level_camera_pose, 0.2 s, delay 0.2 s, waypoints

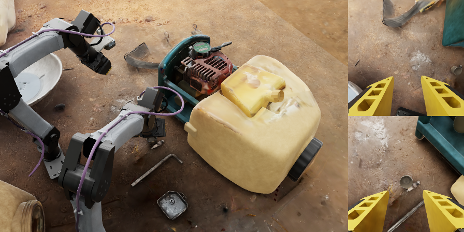R -89 893 601, 1 90 43, 100 -2 3, 61. L -268 788 812, 25 91 32, 78 1 -63, 47. Camera 986, 0 80 60, 100 0 0
R478723400501590543600498503061 L433697453525591532578501437047

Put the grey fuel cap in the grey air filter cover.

R478722404494591540599501511062 L433697453525591532578500438047
